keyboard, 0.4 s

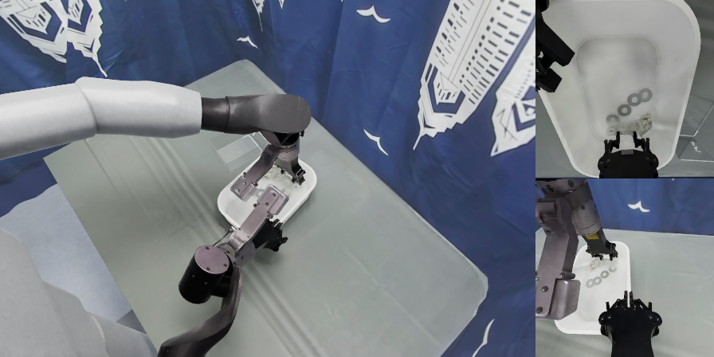R 20 693 304, 49 61 62, 74 7 -66, 3. L 57 738 469, 9 98 15, -73 -3 68, 31. Camera 754, 0 85 53, 100 0 0

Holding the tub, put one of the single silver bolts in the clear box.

R> x3 L> a1 r11 x8
